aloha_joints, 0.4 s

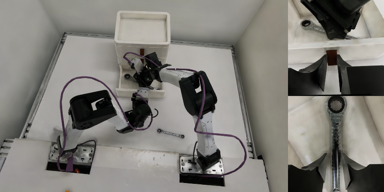R joints 30 128 88 -16 -20 -27, 415 15 28, 25 58 -77, 92 -40 0, 32. L joints -62 121 43 57 -61 -17, 316 10 60, 98 1 -18, 0 -100 -1, 18. Camera -123 -25 896, 46 2 -89, 8 -100 2
[-1.090, 2.109, 0.755, 0.988, -1.065, -0.305, 0.20, 0.531, 2.236, 1.542, -0.277, -0.356, -0.477, 0.35]

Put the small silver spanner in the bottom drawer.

[-1.090, 2.109, 0.755, 0.988, -1.065, -0.305, 0.00, 0.505, 2.010, 1.605, -0.549, -0.385, -0.510, 0.35]
